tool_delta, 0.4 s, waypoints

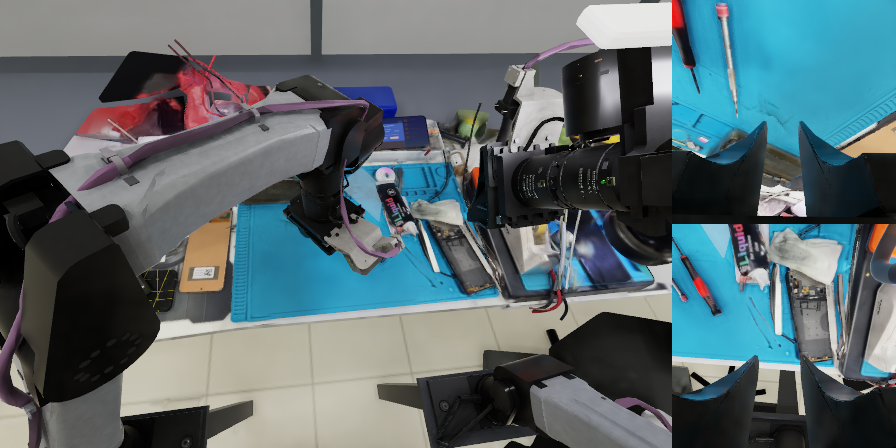R 234 350 216, -10 84 54, 98 1 18, 34. L -13 461 236, 8 99 -13, -71 -4 -70, 26. Camera 543, 5 88 47, 100 -6 0

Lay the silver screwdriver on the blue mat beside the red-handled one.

R500500500500500500501 L433629448509503463501
